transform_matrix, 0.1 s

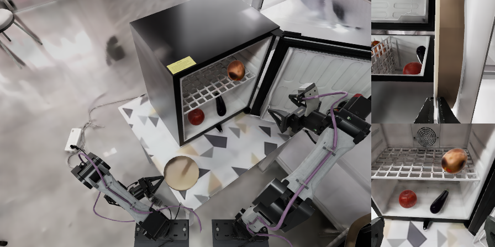R 321 -254 402, 77 56 -30, 59 -81 -1, 90. L 206 168 19, 55 -83 1, -1 -2 -100, 3. Camera -94 37 962, 53 2 -85, 0 -100 -2
right matrix: 0.250 0.585 0.772 0.321 0.166 -0.811 0.561 -0.254 0.954 -0.012 -0.299 0.402; gripper: 0.090
left matrix: -0.834 -0.012 0.551 0.206 -0.551 -0.024 -0.834 0.168 0.024 -1.000 0.014 0.019; gripper: 0.003

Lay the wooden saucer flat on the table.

right matrix: 0.250 0.586 0.771 0.321 0.164 -0.811 0.562 -0.254 0.954 -0.014 -0.298 0.402
left matrix: -0.820 0.008 0.572 0.209 -0.572 0.002 -0.820 0.170 -0.008 -1.000 0.003 0.016; gripper: 0.002
